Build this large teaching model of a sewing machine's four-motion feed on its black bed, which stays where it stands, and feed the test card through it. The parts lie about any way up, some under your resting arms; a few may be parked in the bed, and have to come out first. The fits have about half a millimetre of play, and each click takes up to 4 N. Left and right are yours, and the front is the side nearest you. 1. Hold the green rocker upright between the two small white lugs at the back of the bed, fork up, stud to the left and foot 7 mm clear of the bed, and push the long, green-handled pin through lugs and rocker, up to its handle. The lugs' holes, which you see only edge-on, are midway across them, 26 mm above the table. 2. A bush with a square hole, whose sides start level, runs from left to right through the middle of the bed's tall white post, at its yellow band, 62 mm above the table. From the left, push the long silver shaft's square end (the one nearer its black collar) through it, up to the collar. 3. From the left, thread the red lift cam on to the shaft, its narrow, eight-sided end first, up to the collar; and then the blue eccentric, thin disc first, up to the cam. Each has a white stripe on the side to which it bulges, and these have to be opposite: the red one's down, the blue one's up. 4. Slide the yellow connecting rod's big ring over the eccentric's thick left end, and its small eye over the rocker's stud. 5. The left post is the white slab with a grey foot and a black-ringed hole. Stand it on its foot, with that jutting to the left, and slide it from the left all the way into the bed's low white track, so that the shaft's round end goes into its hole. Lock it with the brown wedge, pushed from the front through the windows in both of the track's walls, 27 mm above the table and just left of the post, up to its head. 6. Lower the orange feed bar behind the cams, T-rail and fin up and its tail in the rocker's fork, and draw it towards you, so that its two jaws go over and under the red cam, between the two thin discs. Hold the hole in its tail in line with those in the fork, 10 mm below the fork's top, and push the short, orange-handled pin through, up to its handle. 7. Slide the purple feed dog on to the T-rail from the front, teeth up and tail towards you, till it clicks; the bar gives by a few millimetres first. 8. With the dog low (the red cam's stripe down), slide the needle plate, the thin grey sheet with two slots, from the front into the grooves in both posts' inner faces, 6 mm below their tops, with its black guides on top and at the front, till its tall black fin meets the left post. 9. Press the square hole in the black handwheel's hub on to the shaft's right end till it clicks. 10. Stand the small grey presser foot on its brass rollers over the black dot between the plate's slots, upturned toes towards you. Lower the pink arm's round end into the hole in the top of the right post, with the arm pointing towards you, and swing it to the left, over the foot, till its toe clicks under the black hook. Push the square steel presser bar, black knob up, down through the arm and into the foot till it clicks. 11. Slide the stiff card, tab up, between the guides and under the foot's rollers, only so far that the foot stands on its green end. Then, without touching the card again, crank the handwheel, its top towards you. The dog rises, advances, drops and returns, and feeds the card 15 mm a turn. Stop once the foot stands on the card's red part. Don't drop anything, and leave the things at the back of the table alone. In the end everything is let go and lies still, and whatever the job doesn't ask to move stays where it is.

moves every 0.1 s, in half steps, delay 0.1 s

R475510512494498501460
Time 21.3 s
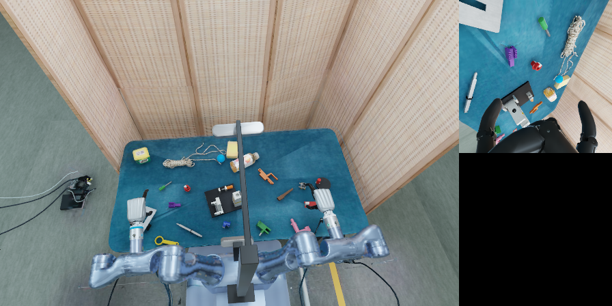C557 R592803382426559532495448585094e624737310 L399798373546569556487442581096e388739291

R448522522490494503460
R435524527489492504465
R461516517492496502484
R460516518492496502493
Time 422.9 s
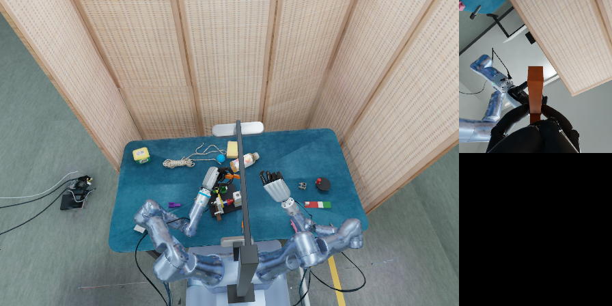C557 R535755388441537572446416498030e615756321 L500771392600492496499444583011e418749344

R486516503479490516500 L501524477503500494493
R484522504474488519500 L499506494
R480524504470486521500
R481524506471486523500
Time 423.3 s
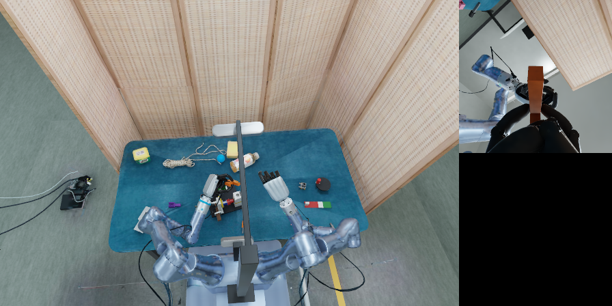C557 R532758389430540560457410509030e613758323 L500775387599488496496442581011e420757340

R481524506473486522500
R482524505472486520500
R482524505472486520500
R480524504473486522500
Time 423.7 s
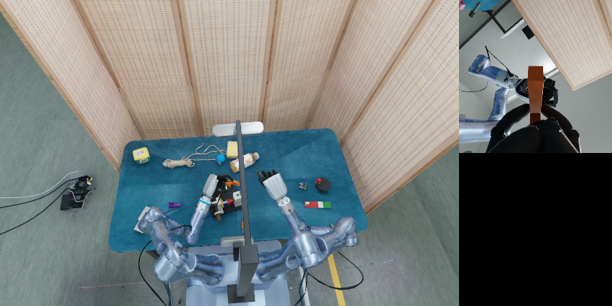C557 R528764390417537542471408526030e611760324 L499775387599488496496442581011e419757340

R480526504472486520500
R481526506472486520500
R482524505470486521500
R480526504472486520500
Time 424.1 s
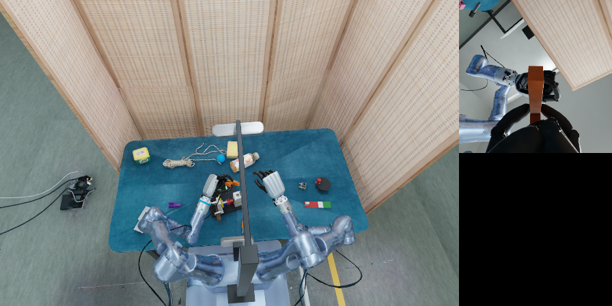C557 R525768390409532527481410540030e610761326 L499775387599488496496442581011e419757340

R480526504472486520500
R481526506472486520500
R482526505472486520500
R481526503472486520500
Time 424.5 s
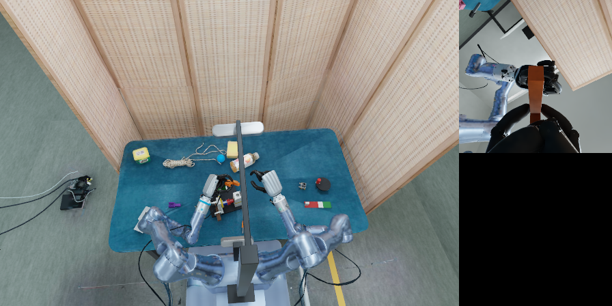C557 R521773391403521512489418556030e608762328 L499775387599488496496442581011e419757340

R480526504472486520500
R481526506472486520500
R481526506472486520500
R482526505474486519500
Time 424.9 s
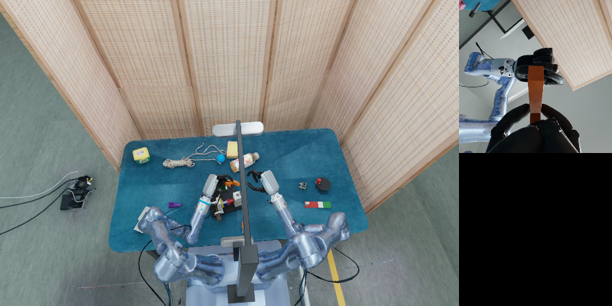C557 R518778392400506499495429570030e606762330 L499775387599488496496442581011e419757340

R488518502483492511500
R487510501491496505500
R483506498492496507500
R481506499492496507500
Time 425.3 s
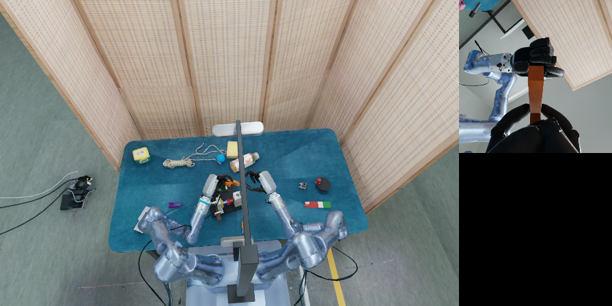C557 R515780392400498493496437578030e605763332 L499775387599488496496442581011e419757340

R484506500493496504500
R485504502493496504500
R485504502494496506500
R487502501496498505500
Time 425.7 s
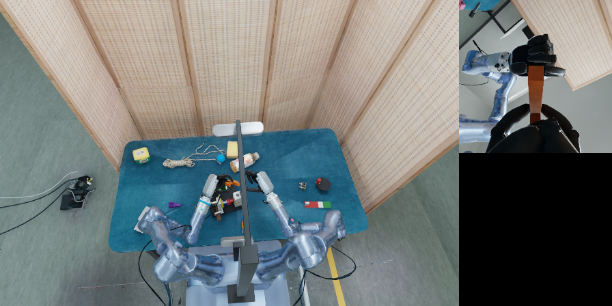C557 R512782392401494491496441581030e603764333 L499775387599488496496442581011e419757340

R493502499
hold
hold
hold
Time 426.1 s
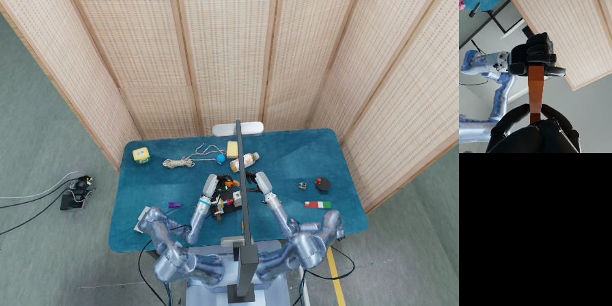C557 R511782392401493490496442581030e602765333 L499775387599488496496442581011e419757340

R493498499499498503500
R487498501
R484498500
R486498499498498501500
R486498499
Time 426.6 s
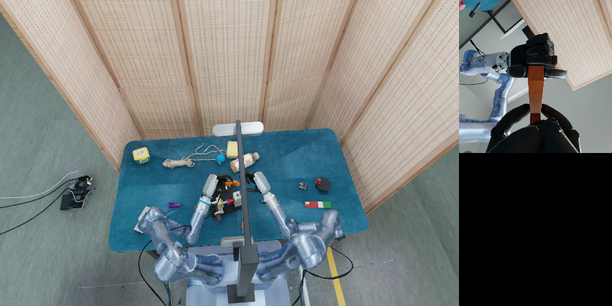C557 R509782392401492489496442582030e601765333 L499775387599488496496442581011e419757340

R488498500
R488498500499498503500
R487498498
R486498499
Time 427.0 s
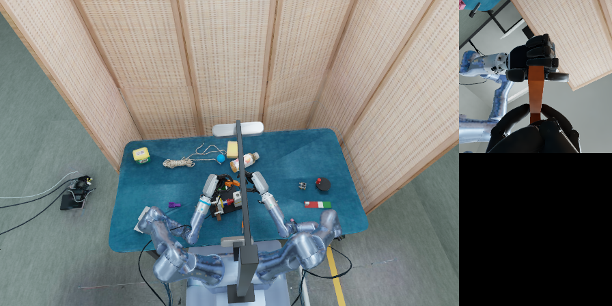C557 R506782392401490488496443582030e600766334 L499775387599488496496442581011e419757340

R484498500501498502500
R484498500
R490498499
R490498499
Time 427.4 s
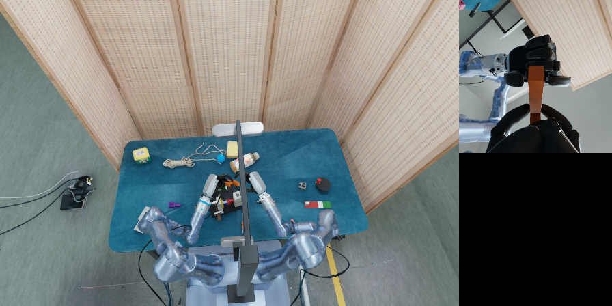C557 R504781392401489487496443582030e598768335 L499775387599488496496442581011e419757340

R488498500
R486498499
R493498499
hold
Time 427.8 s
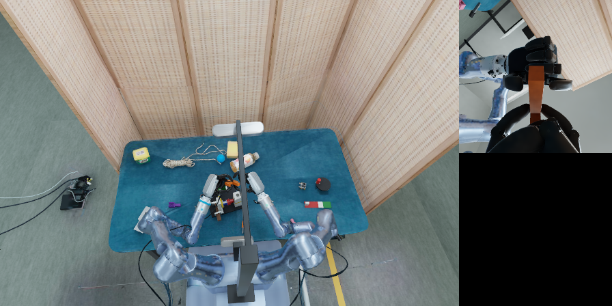C557 R502781391401489487496442582030e597768335 L499775387599488496496442581011e419757340

hold
hold
R500498500498500501469
R500500500498500501469
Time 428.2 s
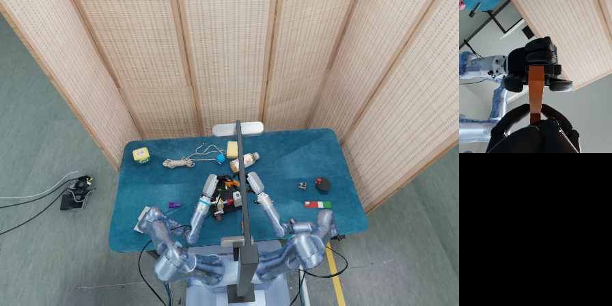C557 R501781391401489487496443582021e597768335 L499775387599488496496442581012e419757340

R501500502500500500494
R501500502500500500494
R501500502500500500494
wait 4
L502500499500500500525
L502500499500500500525
L500500500500500500515
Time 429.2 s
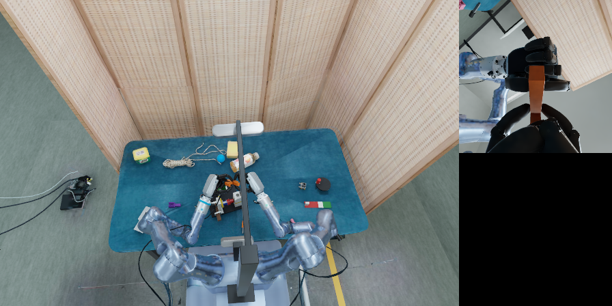C557 R501781391401489487496443582011e597768335 L499775387599488496496442581018e419757340

hold
hold
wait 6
L482502501
L464504502
